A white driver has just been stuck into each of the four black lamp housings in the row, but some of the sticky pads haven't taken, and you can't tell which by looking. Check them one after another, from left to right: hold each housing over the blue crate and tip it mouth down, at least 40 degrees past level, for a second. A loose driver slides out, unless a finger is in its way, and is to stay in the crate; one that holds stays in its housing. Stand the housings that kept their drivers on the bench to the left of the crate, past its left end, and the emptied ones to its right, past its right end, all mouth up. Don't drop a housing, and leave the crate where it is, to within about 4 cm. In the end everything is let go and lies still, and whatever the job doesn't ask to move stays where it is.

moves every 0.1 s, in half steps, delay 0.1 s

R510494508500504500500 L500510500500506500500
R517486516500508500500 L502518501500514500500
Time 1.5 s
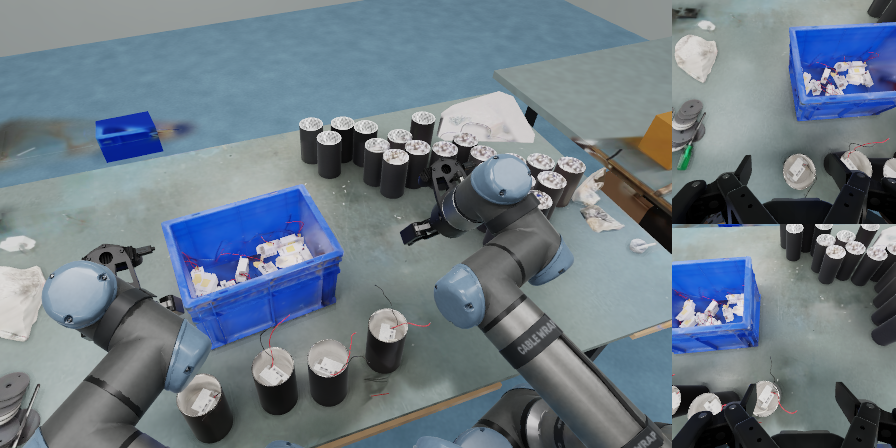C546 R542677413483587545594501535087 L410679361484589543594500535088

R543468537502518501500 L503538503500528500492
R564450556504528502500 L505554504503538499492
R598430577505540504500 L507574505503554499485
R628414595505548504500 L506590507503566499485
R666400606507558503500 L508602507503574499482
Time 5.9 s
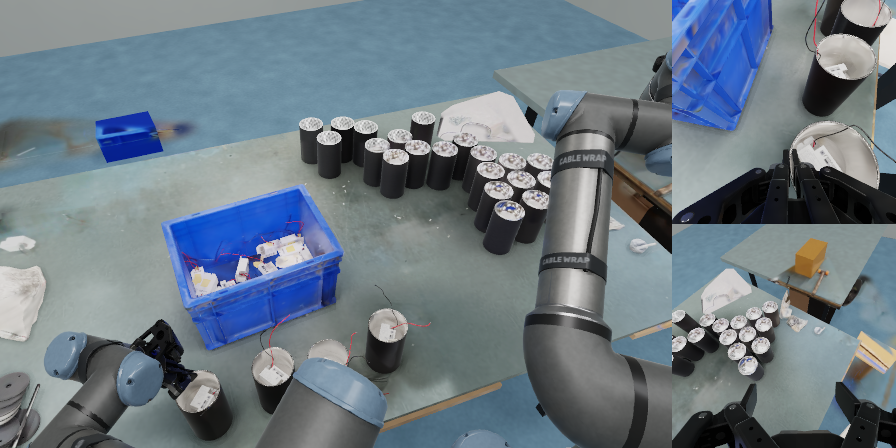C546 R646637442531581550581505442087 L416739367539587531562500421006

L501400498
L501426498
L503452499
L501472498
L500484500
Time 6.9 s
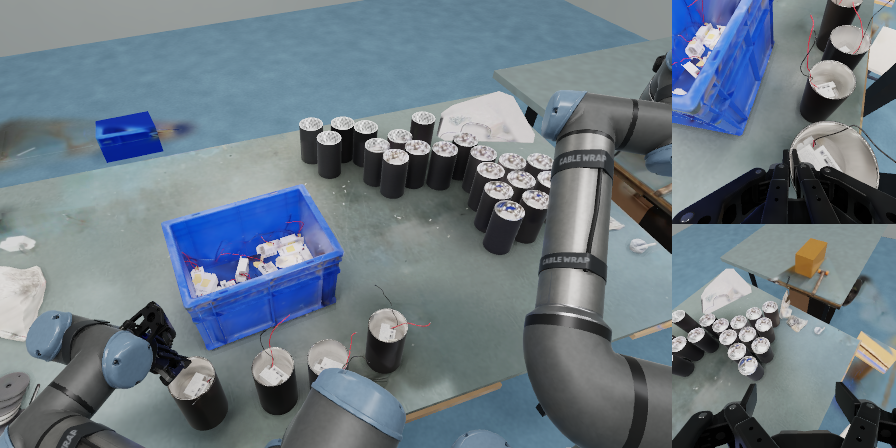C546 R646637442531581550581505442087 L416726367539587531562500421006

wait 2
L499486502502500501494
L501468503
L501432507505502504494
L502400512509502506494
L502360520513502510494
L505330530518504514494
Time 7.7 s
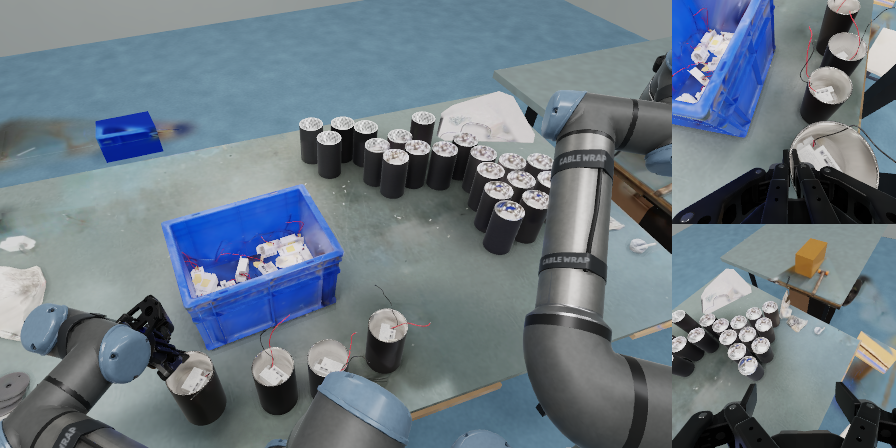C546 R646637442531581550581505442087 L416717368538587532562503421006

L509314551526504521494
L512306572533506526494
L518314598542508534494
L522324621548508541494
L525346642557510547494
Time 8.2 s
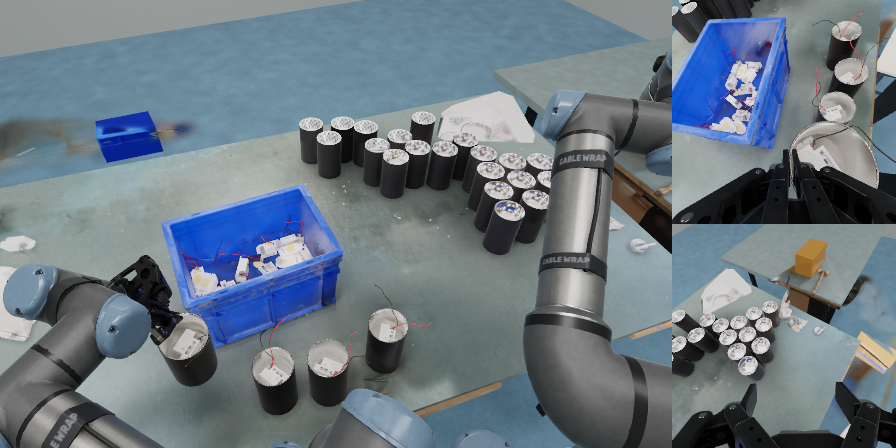C546 R646637442531581550581505442087 L418690378527585545558523422006

L529362658561510551494
L532384671564512554494
L535400678566512555494
L538416684568514556494
L539428686570514556494
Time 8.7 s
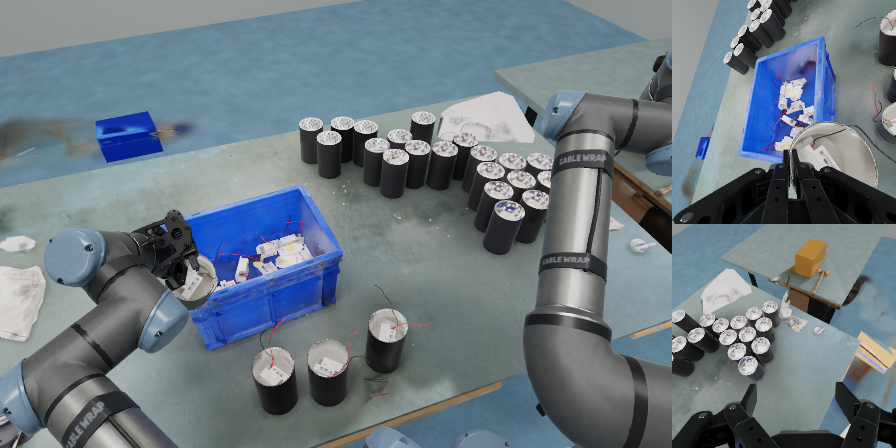C546 R646637442531581550581505442087 L421672403508571569541561432006

L541436687571514559494
L541442685571514559494
L542444679572514562494
L541444674574514562494
L539444665575516565494
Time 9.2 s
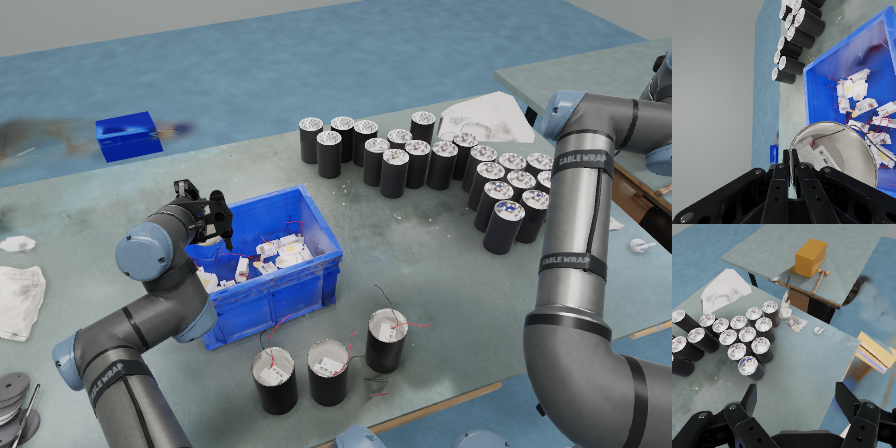C546 R646637442531581550581505442087 L426662431496542591513590459006

L537444658576516568494
L535442644577516570494
L531442631578516573494
L528442611579516575494
L524444594579516577494
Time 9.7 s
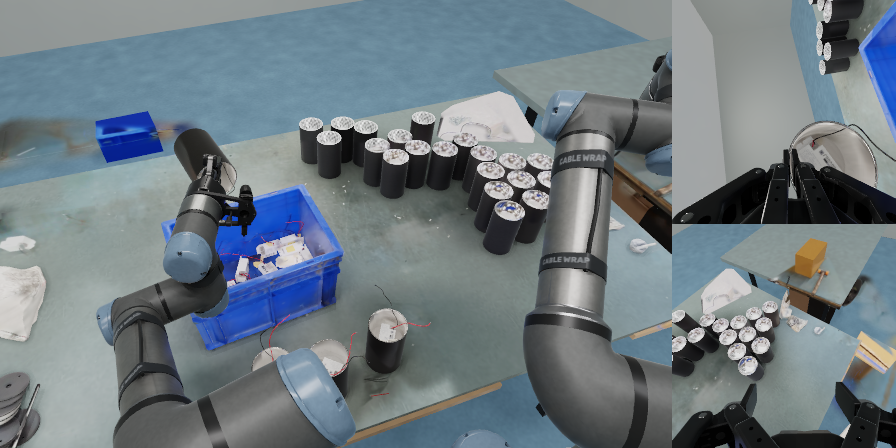C546 R646637442531581550581505442087 L431653454496502600476597498006

L521446571578516579494
L518448552575516580494
L514454536571514576494
L510460523564512571494
L505470515551510560494
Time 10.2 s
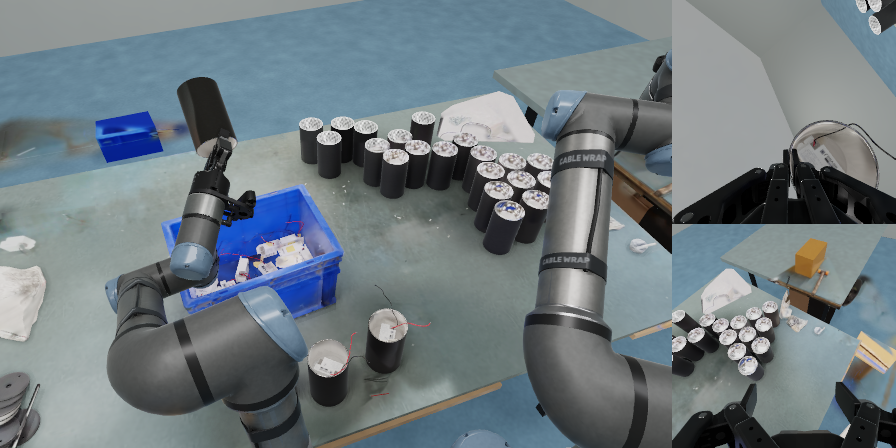C546 R646637442531581550581505442087 L433643463512464593442573536006

L504478510541508547494
L502488505526506532494
L501494503516502519494
L499498502509502510494
L497502501504500506494
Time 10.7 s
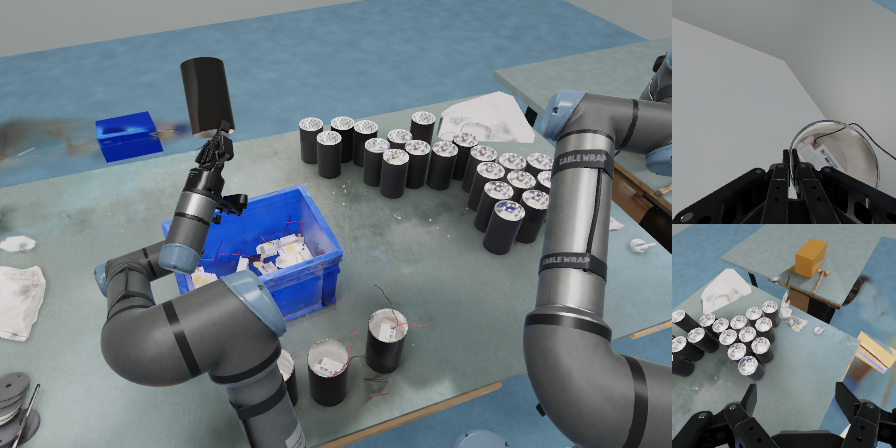C546 R646637442531581550581505442087 L434640464523453585431554549006

hold
L497504501
hold
hold
hold
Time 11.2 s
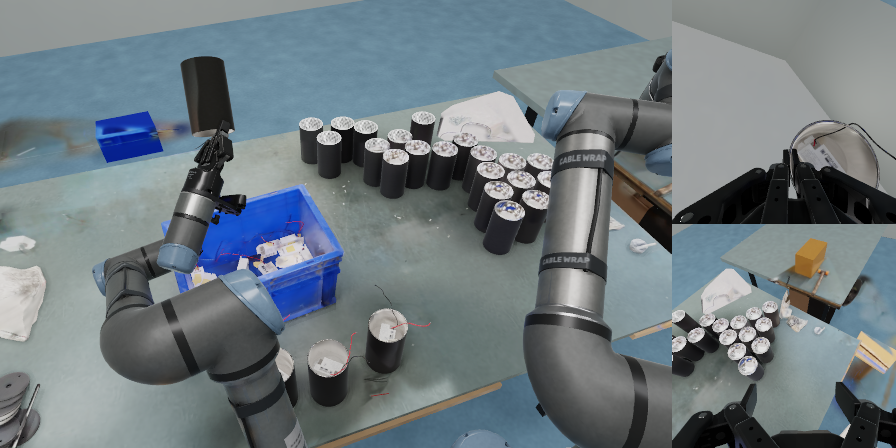C546 R646637442531581550581505442087 L434641465524452585430552549006

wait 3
L489504495497498492494
L477508493493496484494
L453518483486490471494
L431524474481486458494
L402534465474482442494
L382544456468478429494
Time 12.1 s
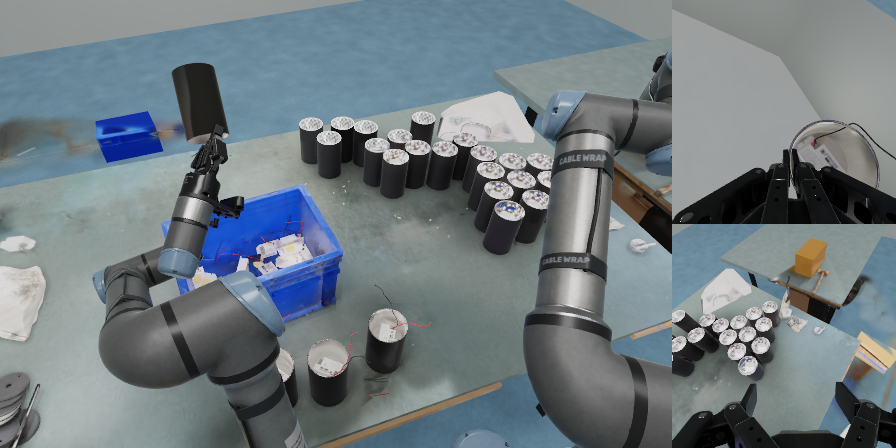C546 R646637442531581550581505442087 L428644463514455588436564543006

L365552450464474418494
L356558446460472413494
L350562444459470410494
L349564441458470407494
L349566441458470407494
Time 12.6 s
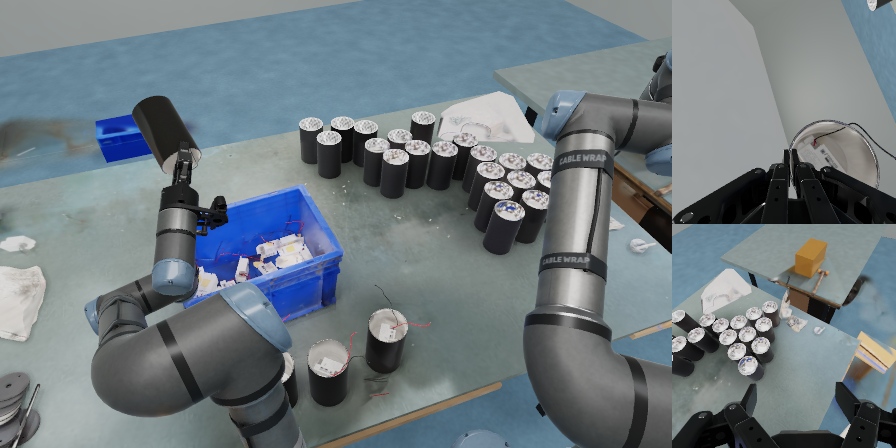C546 R646637442531581550581505442087 L406652456485475596467592519006

L351568442458470407494
L354572441458470407494
L355576441458468407494
L360582441458468407494
L364586441458468407494
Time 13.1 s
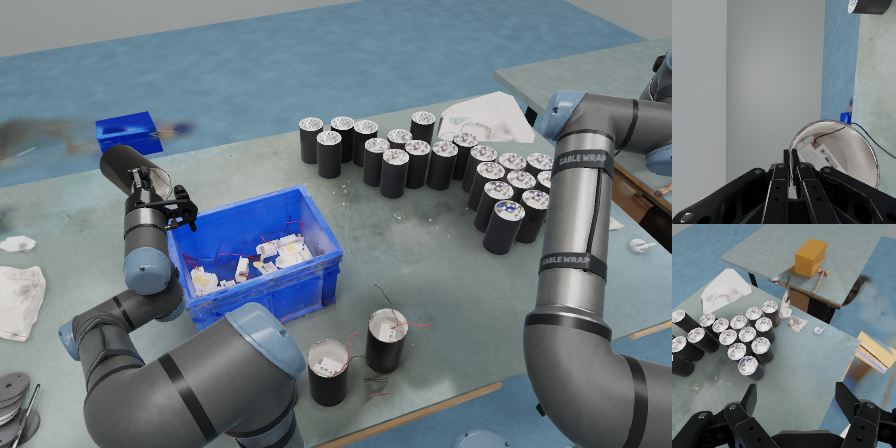C546 R646637442531581550581505442087 L384663448466509594514599496006

L370594443458468407494
L375598445458470407494
L386610447458470407494
L393620450460470408494
L407634453459470410494
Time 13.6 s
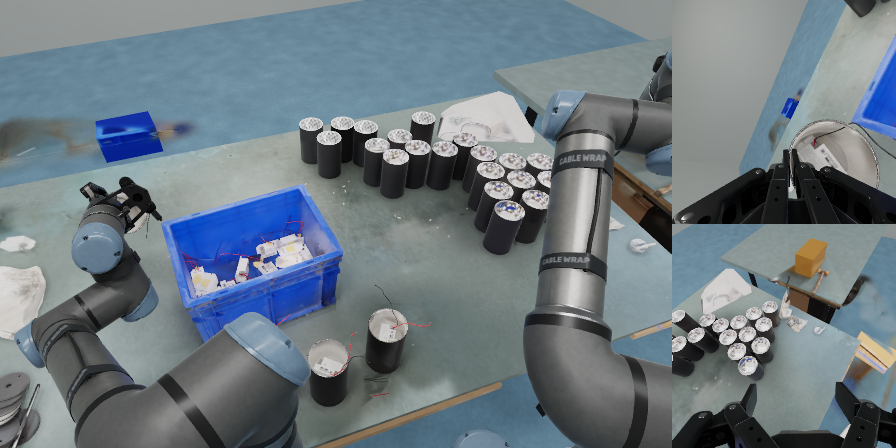C546 R646637442531581550581505442087 L364679440465547581560578481006

L417650460460470413494
L434670467461472415494
L449684471462472418494
L462694476463474420494
L472702480465474421494
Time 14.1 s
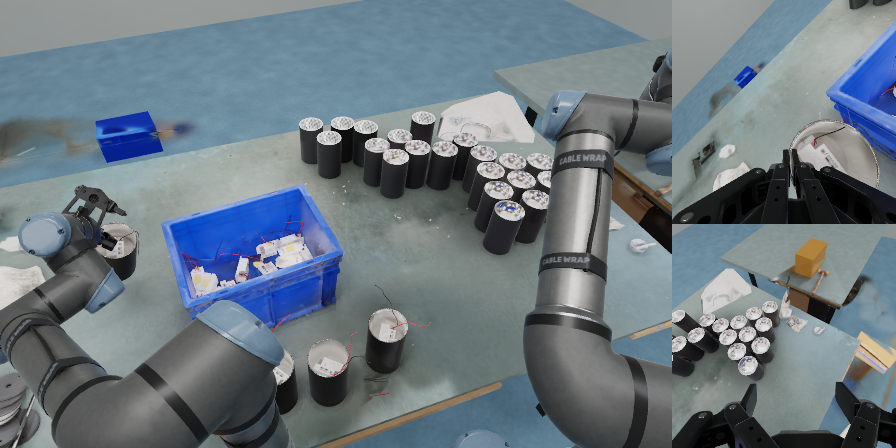C546 R646637442531581550581505442087 L353704435482574565590539480006

L478700485467476426494
L482694486470478432494
L487670490477484450494
L492646493486490466494
L497614497490494481494
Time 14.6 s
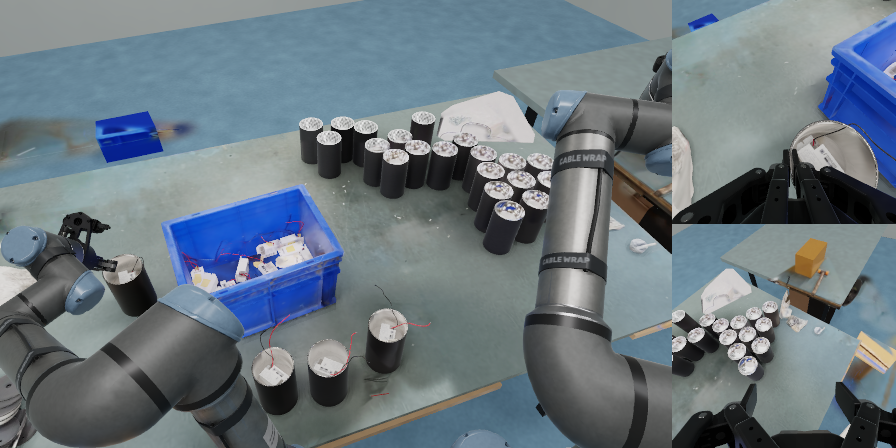C546 R646637442531581550581505442087 L350732433503586551599504487006

L499586497496496490494
L501558498
L500536500
L500520500
L502510501
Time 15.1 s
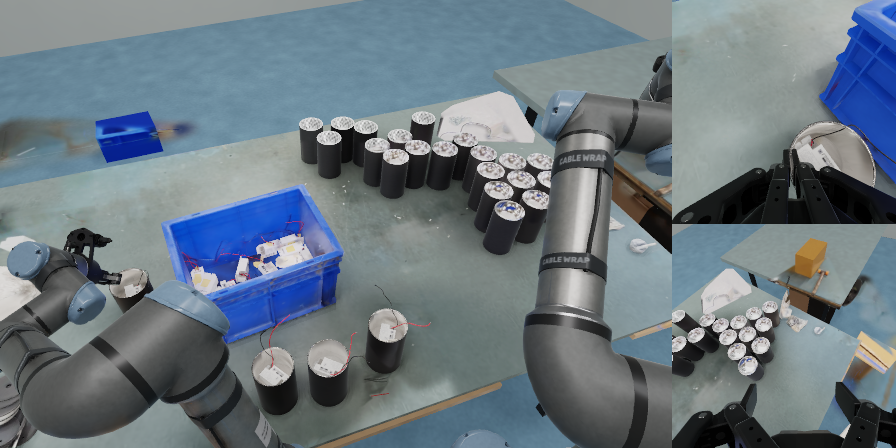C546 R646637442531581550581505442087 L350742432506587550599500488006

L502504501
L502504501
L503504499
L503504499
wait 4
L501500498500502500531
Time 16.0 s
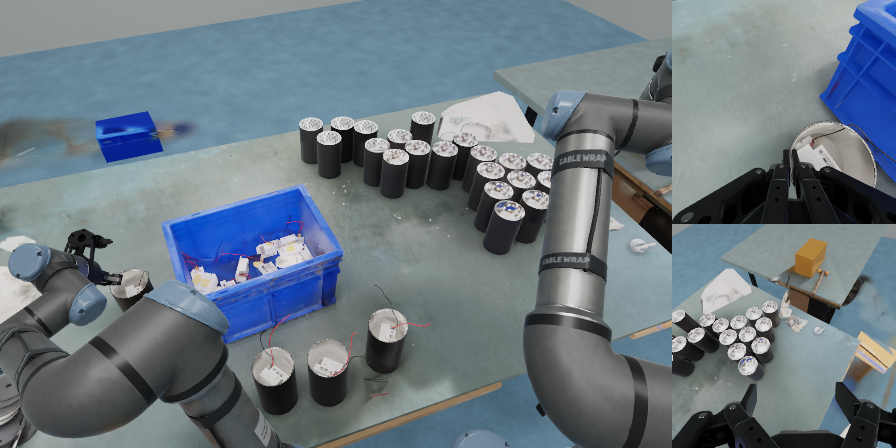C546 R646637442531581550581505442087 L350743433506586550599500489006

L501500498500502500531
L501500498500500500531
L500500500500500500531
L500482496500500500524
L499466493500500500508
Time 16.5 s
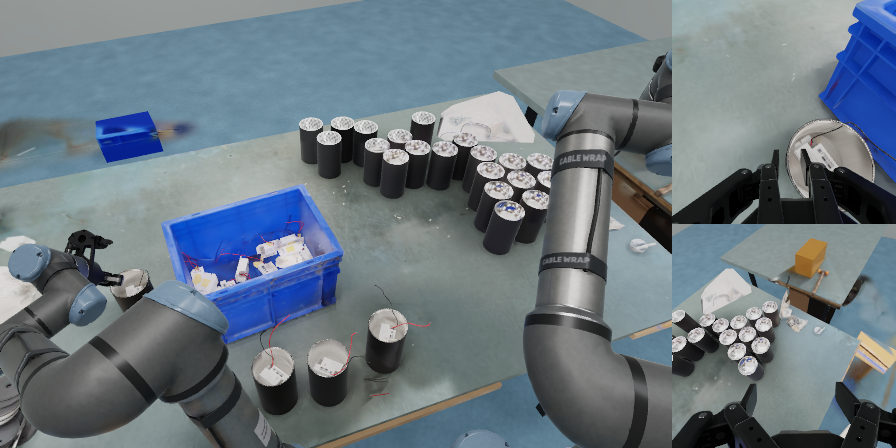C546 R646637442531581550581505442087 L350743432506586550599500488037

L500432483
L502398475
L533384446
L565380420
L601396394499502502500
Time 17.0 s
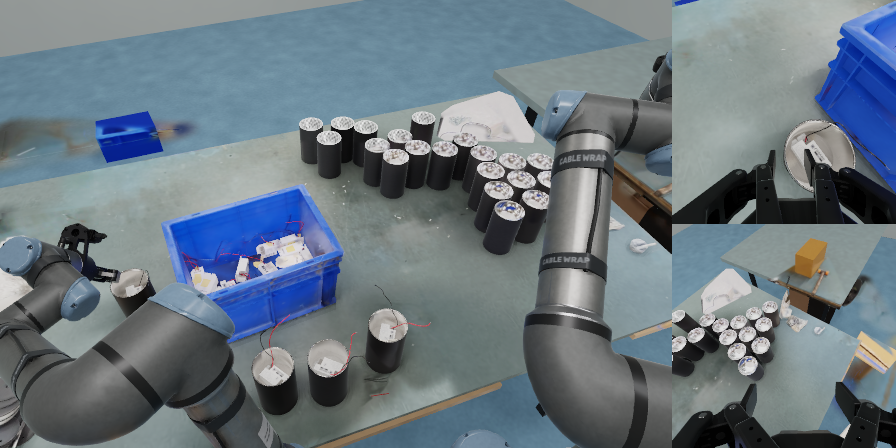C546 R646637442531581550581505442087 L352732428506587550599499488037

L630418376
L649440366499504502500
L662458361
L669474359502506501500
L672484358
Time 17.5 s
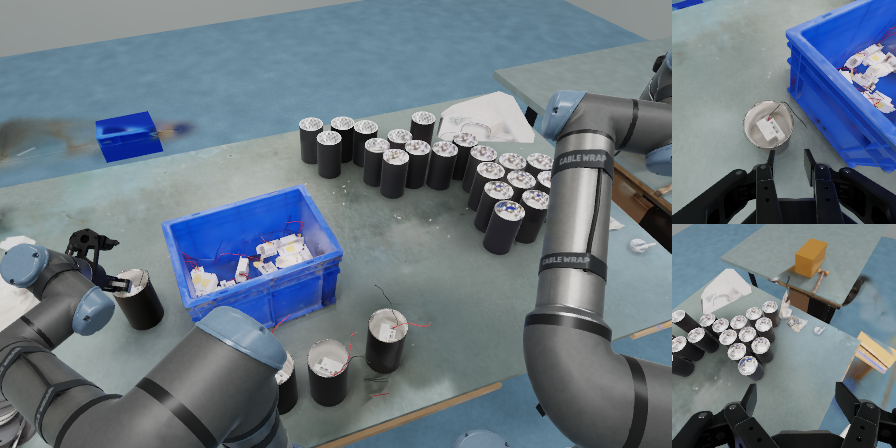C546 R646637442531581550581505442087 L372721409507587549599500487037

L675492362
L679496363500504500500
L681502368
L685506374500504500500
L689510385500506500500
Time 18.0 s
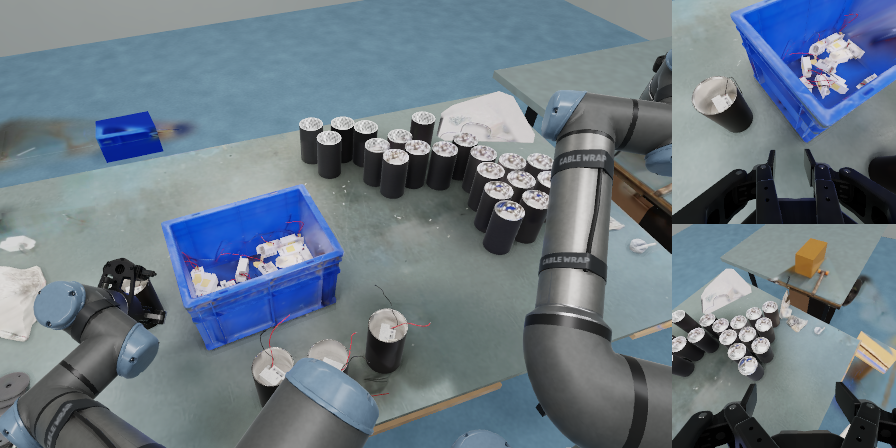C546 R646637442531581550581505442087 L399720388508587549599500485037

L694514393500506500500
L700522411500506500500
L702528427500506500500
L691532455500506500500
L677536475
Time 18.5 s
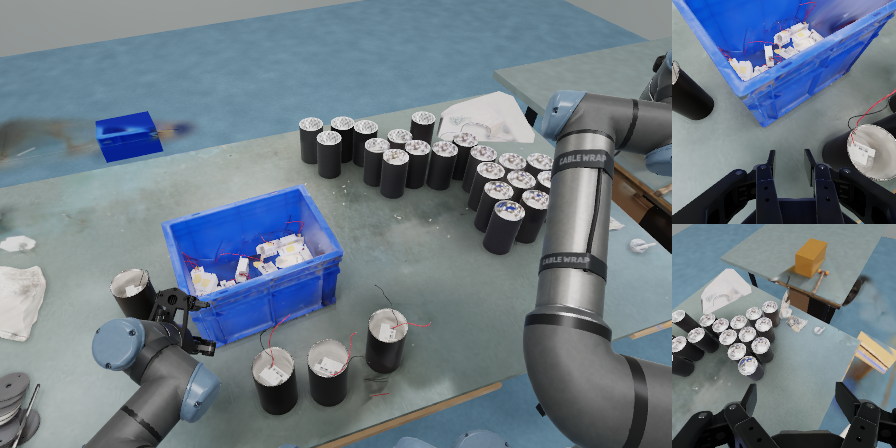C546 R646637442531581550581505442087 L428723374510587549598499482037

L642532491
L612526500501504503500
L575518502
L547510502
L525504502
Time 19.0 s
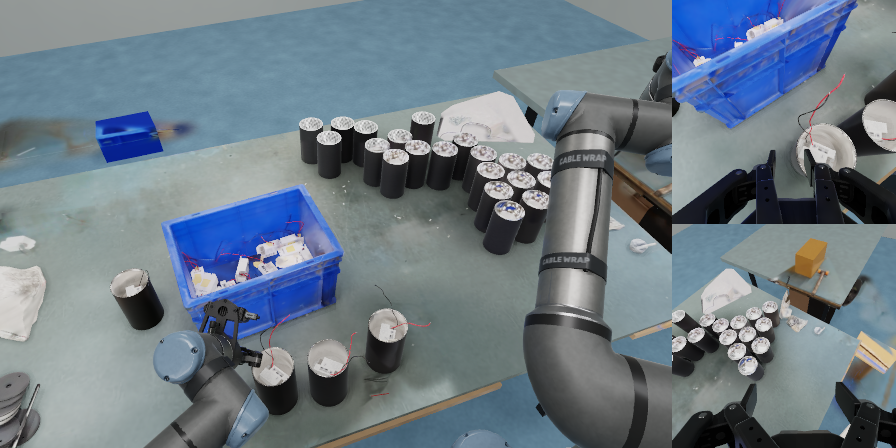C546 R646637442531581550581505442087 L446728373510587549598500480037

L513500501
L506498500
hold
hold
hold
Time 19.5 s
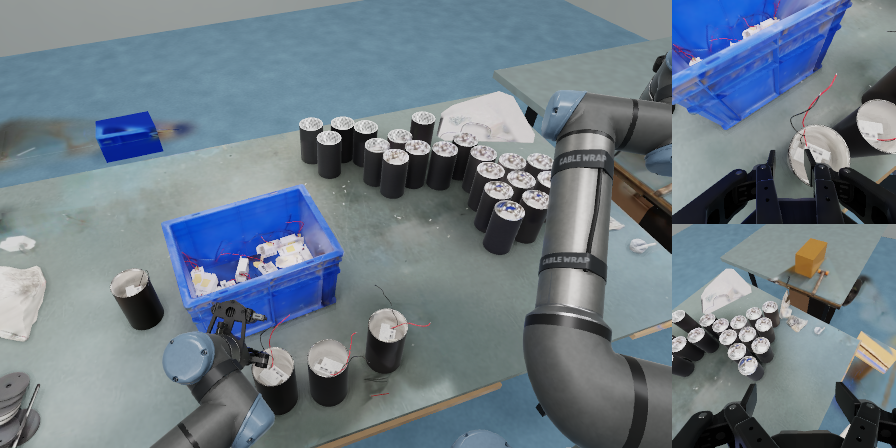C546 R646637442531581550581505442087 L448728373510587549598500479037

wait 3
L500518504
L501536509
L502568516500500500494
L504594521499500497494
L504600521499500497491
L504596521499500497491
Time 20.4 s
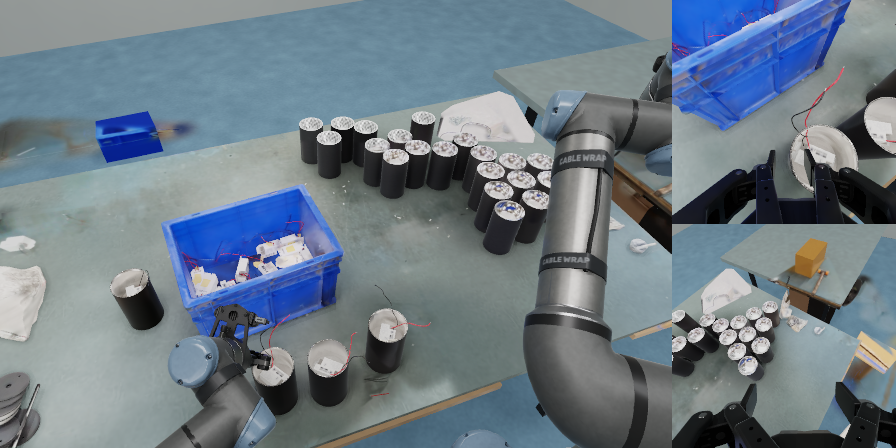C546 R646637442531581550581505442087 L448736376510587549598500479034

L505572515500500500467
L503548510500500500470
L502526505500500500471
L501514503500500500473
L502506501500500500482
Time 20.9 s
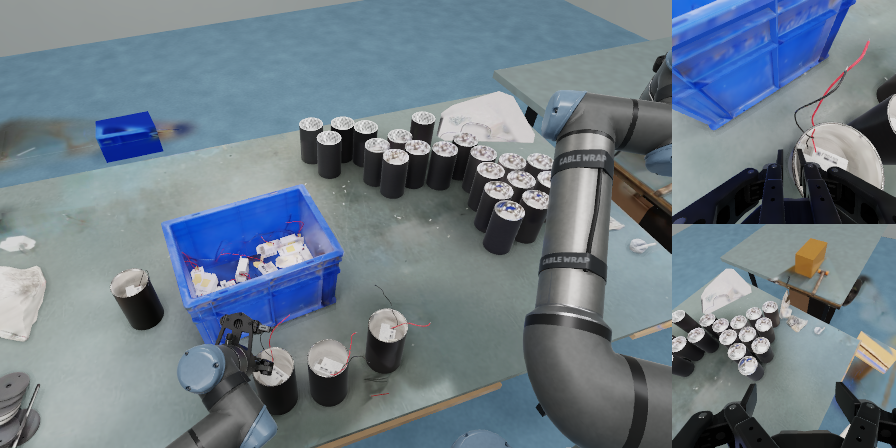C546 R646637442531581550581505442087 L449744377510586549598500479007

L503504499500500500494
L503486499498500499494
L501468498498500499494
L501434498
L500400500
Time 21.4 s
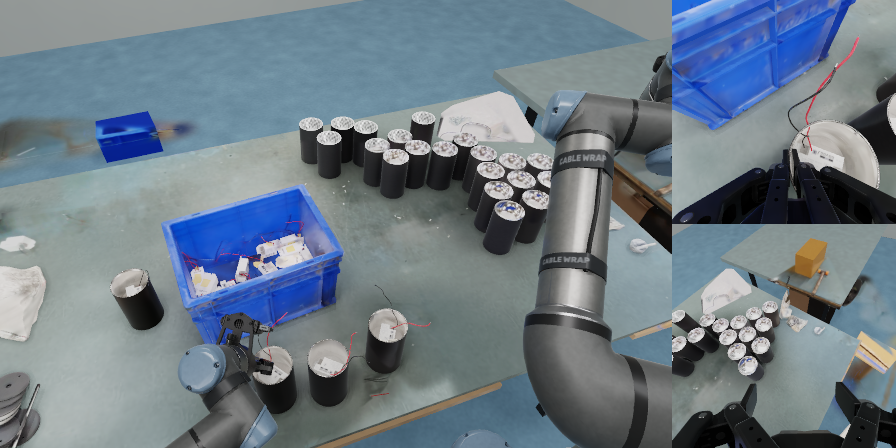C546 R646637442531581550581505442087 L449742377510587549598500479007

L500394500
L500398500
L500426500
L500450500
L500472500
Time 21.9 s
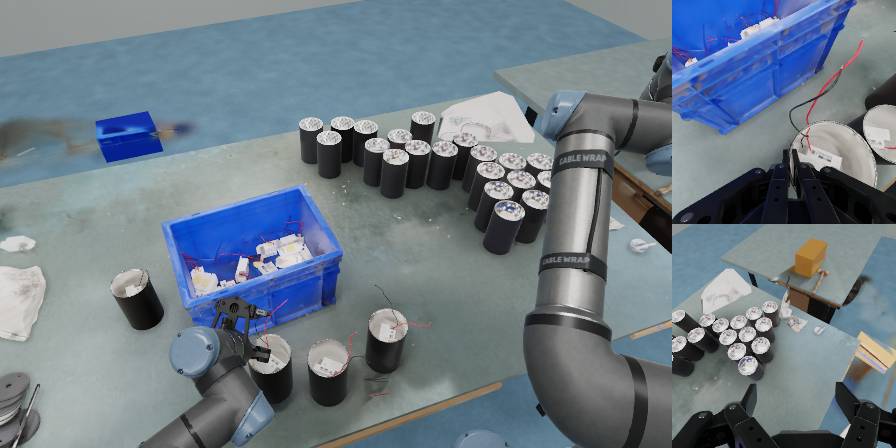C546 R646637442531581550581505442087 L449729377510587549598500479007

L500484500
L500490500
L500494500
L500496500
hold
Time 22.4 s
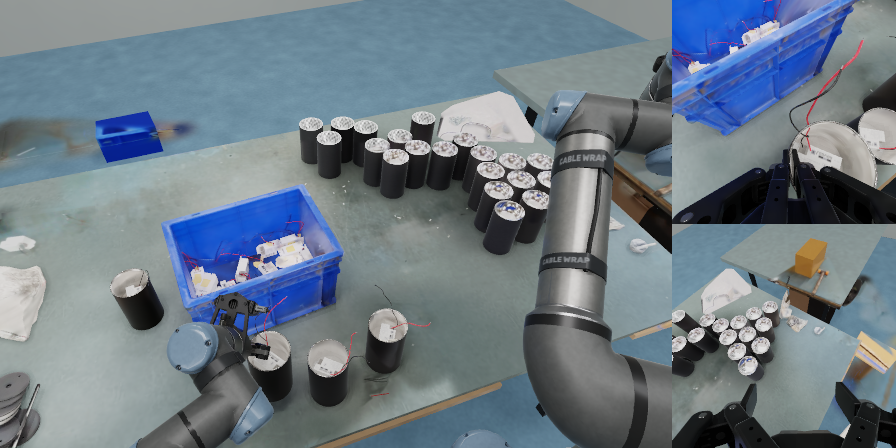C546 R646637442531581550581505442087 L449727377510587549598500479007

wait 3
L499484502
L498468504501502503494
L500430506504502506494
L498398510505504509494
L497358518507506516494
